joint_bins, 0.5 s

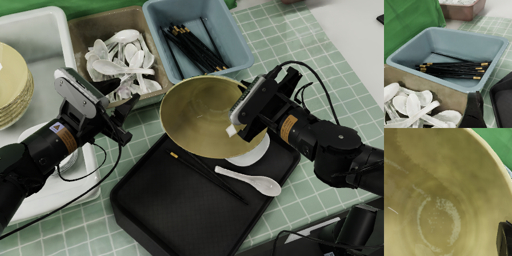R joints 38 58 -34 -70 25 45, 298 -178 241, 88 18 -44, 41 -75 52, 4. L joints -23 82 -51 76 -29 -55, 349 39 256, 58 -77 -28, -82 -54 -20, 40. Camera 7 21 749, 43 -14 -89, -31 -95 0

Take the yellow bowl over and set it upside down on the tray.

123 129 128 104 123 137 0 125 140 120 142 121 118 102
